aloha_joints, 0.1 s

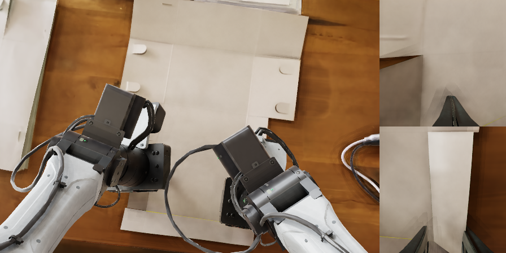R joints 36 91 50 -45 -5 41, 206 -63 25, 0 11 -99, -9 -99 -11, 31. L joints -18 95 47 -31 26 -23, 253 68 15, 1 -46 -89, 3 -89 46, 0. Camera 153 21 951, 19 1 -98, 5 -100 0
[-0.322, 1.665, 0.817, -0.546, 0.448, -0.396, 0.00, 0.624, 1.590, 0.871, -0.784, -0.090, 0.716, 0.31]

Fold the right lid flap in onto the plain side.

[-0.327, 1.681, 0.804, -0.546, 0.413, -0.395, 0.00, 0.630, 1.557, 0.888, -0.787, -0.127, 0.726, 0.30]
